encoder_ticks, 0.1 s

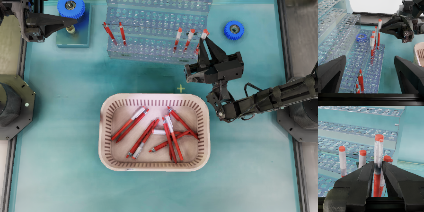R joints 7 18 45 -96 84 151, 163 -130 142, 97 26 -4, 26 -97 3, 9. L joints 67 -29 56 83 -62 -63, 180 194 269, 9 -99 -13, -100 -10 1, 62. Camera -161 6 793, 21 -2 -98, 0 -100 2
2132,2251,2556,958,3009,3767,9,2811,1722,2689,2994,1346,1334,62

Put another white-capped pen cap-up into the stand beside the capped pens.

2132,2269,2555,956,3014,3782,0,2811,1722,2689,2994,1346,1334,64
